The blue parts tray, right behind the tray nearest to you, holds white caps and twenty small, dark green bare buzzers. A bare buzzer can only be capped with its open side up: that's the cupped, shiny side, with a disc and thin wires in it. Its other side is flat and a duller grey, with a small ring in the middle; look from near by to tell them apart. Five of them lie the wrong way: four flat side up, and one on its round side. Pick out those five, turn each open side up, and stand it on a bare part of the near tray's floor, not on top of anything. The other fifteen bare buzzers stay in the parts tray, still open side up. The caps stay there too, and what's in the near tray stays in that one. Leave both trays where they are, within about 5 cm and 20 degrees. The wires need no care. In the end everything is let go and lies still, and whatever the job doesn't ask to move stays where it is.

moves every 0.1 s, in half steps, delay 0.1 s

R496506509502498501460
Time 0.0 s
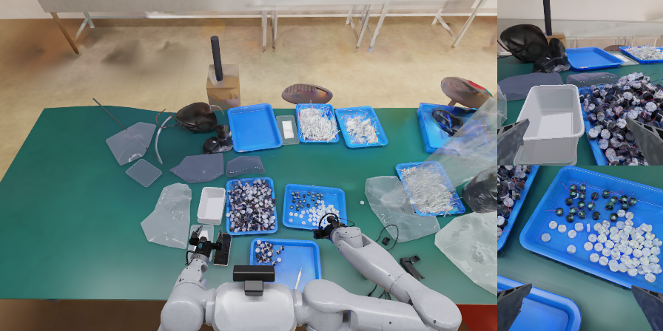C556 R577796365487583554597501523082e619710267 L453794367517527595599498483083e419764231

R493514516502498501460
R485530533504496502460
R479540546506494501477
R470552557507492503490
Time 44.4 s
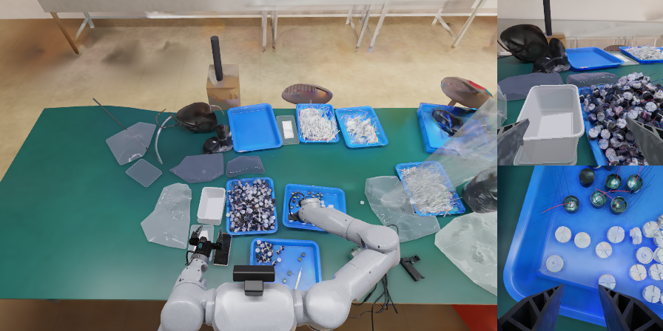C556 R557826392496594534599500513028e603724320 L453794367517527595599498483083e419764231

R495528608555492510500
R493536589545490507500
R497532556527494503500
R497528525513496501500e484534506
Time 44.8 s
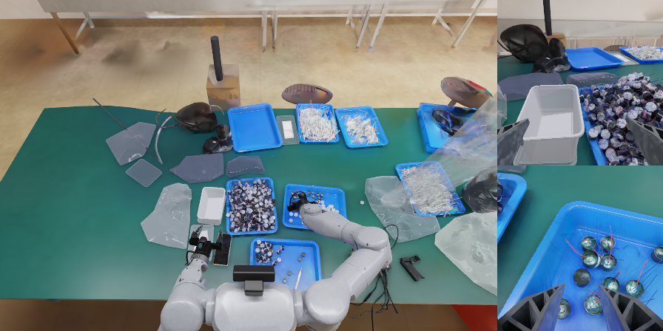C556 R556829415487573567598500518028e600732322 L453794367517527595599498483083e419764231

R495512511506498501500e494520499
R500508500
hold
hold
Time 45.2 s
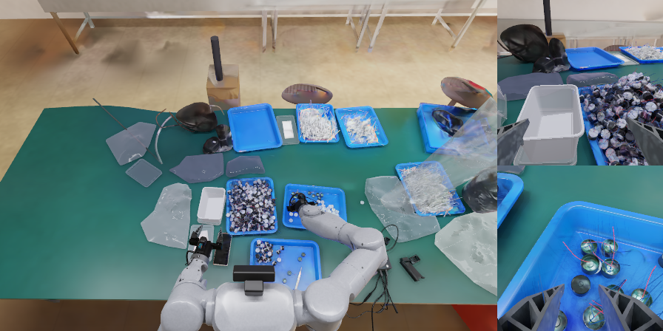C556 R556832417487571569598500519028e598736323 L453794367517527595599498483083e419764231

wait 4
R498506504
R498514505
R496524509
R495530511
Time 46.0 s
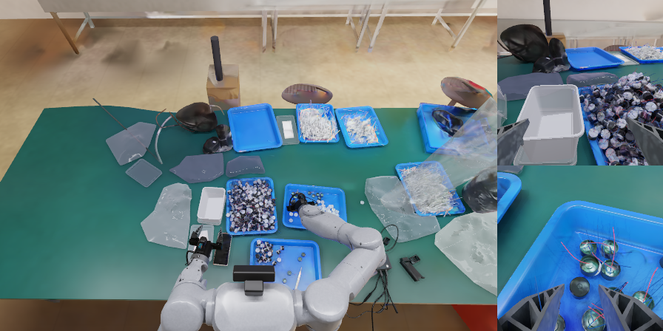C556 R556834418487570570598500519028e597737324 L453794367517527595599498483083e419764231

R496528509
R495522506
R496512505
R498506499
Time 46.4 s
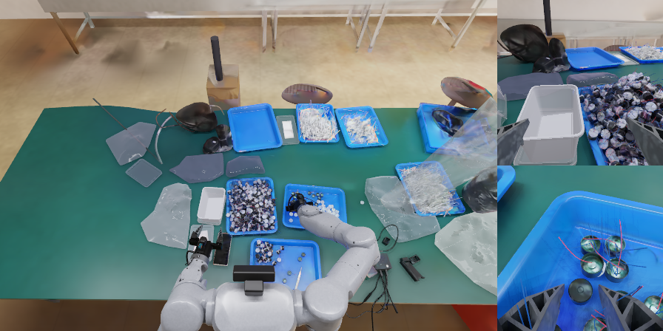C556 R555838420486570570598500519028e594740325 L453794367517527595599498483083e419764231

hold
hold
hold
R501502498500500500485
R501500498500500500485
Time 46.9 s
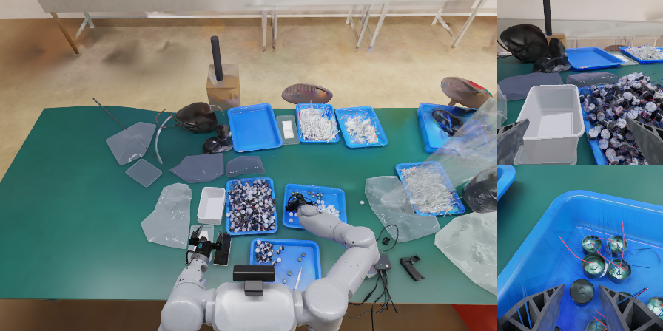C556 R555838420486570570598500519025e594740326 L453794367517527595599498483083e419764231

R500498500500500500491
R500494500500500500494
R501470498498500499494
R501446498498500499494
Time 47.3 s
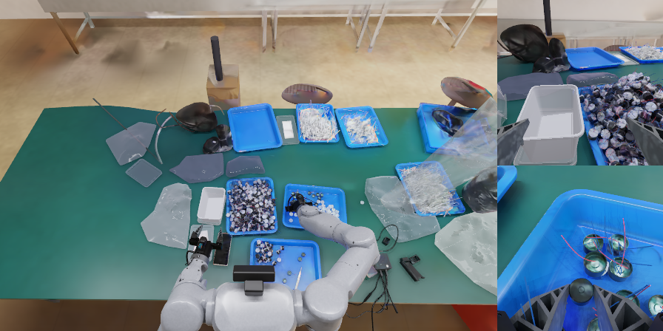C556 R554838419486571569598500520019e595739325 L453794367517527595599498483083e419764231

R497434472486498498504
R493438444473498497500
R485454412459498493500
R481476386449496488500
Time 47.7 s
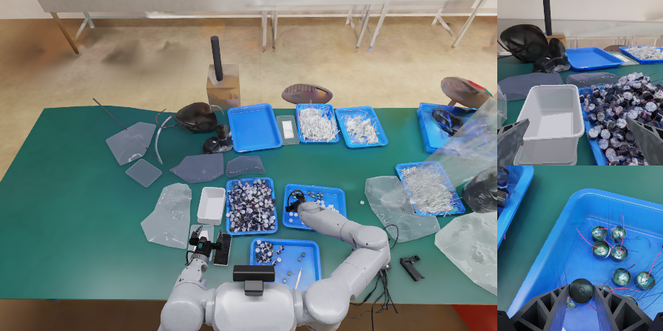C556 R553829409488582556598500520019e600731323 L453794367517527595599498483083e419764231

R473486367440494486500
R471488355434494485500
R468488354432494485500
R469492354432492485500e463490538
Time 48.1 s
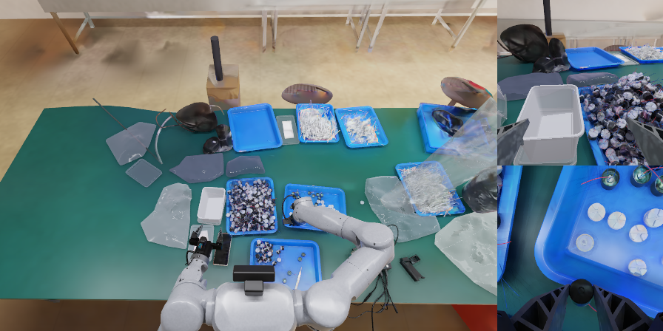C556 R549827378497599510598500522019e600725324 L453794367517527595599498483083e419764231

R473498367439492485500e454492543
R476504379444494483500
R482518408458494485500
R488532435470494489500
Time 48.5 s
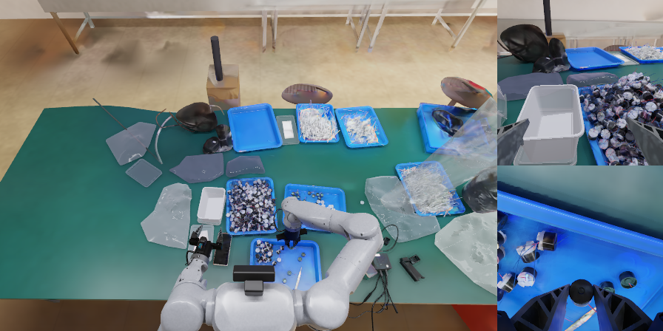C556 R544827350508594466597501525019e592724332 L453794367517527595599498483083e419764231

R495542463483498494500
R497546488495498498500
R499536497
R496526498e485506509
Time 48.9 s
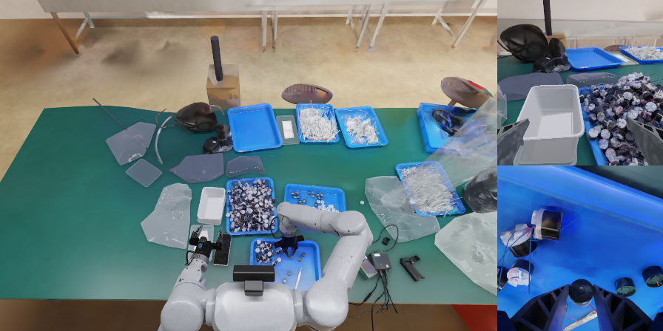C556 R543835343512589456596500526019e585728336 L453794367517527595599498483083e419764231

R498514499e488498508
R501504503
R500500504
hold
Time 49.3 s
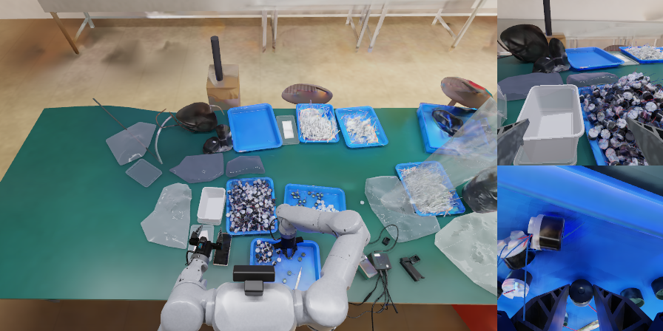C556 R543838343512589456596500527019e584729336 L453794367517527595599498483083e419764231

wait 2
R501500503500500500514
R499500502500500500512
R500494500500500500507
R500488500
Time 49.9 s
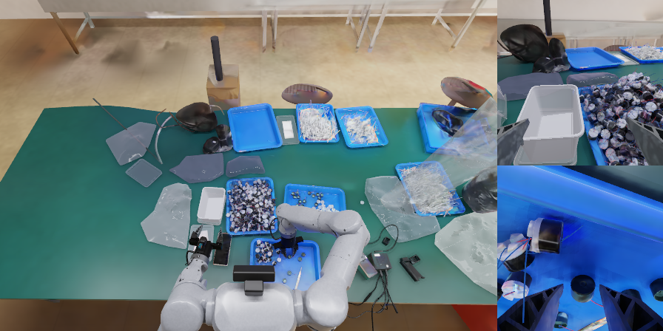C556 R543837343512589456596500526029e584728336 L453794367517527595599498483083e419764231

R500480500514500504500
R502474501525500507500e544462476
R497476497544500515500e577466447
R502484501564500518500
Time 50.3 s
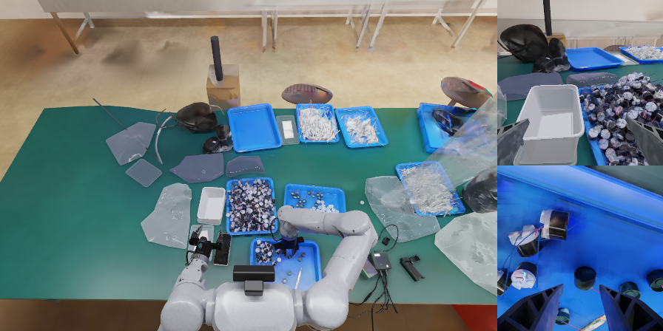C556 R542834344509595470596499527029e590725332 L453794367517527595599498483083e419764231

R499490488574502525500
R498494484582502528500
R502500472580502527500
R502502470580502527500e547546401
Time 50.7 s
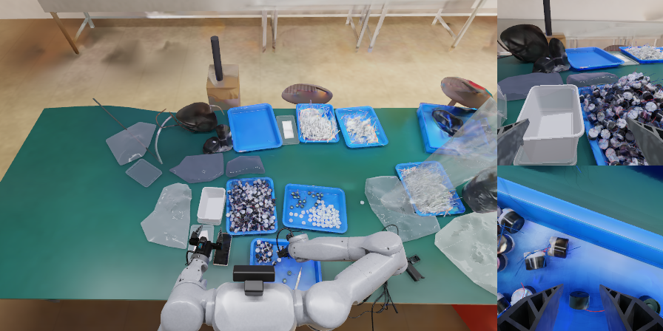C556 R542832348493595530596498528029e608725314 L453794367517527595599498483083e419764231

R502508470574502525500e523554436
R504516467566502523500e500566471
R506534463542502515500
R504548467515500505500
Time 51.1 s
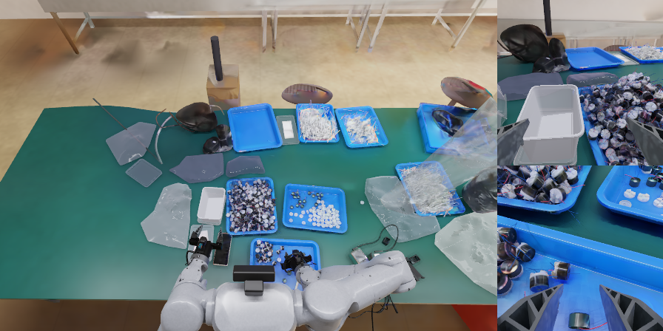C556 R542831348480565573597500526029e612735303 L453794367517527595599498483083e419764231

R497532488
R499524493
R501510498
hold
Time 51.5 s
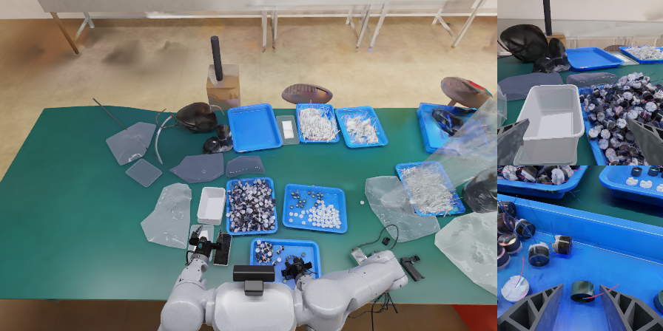C556 R542837345479561576596500527029e609741305 L453794367517527595599498483083e419764231

hold
hold
R500500500500500500482
R500500500500500500483
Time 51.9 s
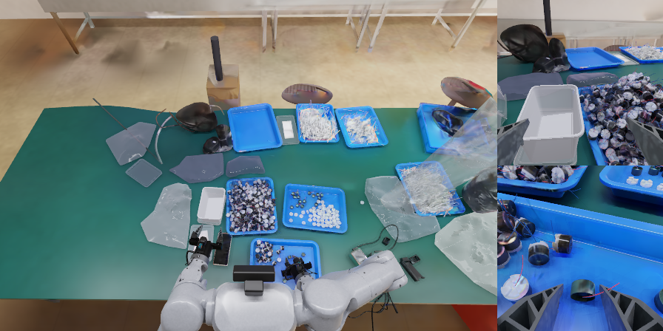C556 R542837345479561576596500527026e609741305 L453794367517527595599498483083e419764231

R500500500498500499490
R500498500500500500494
R500488500496500498494
R500480500492500499494
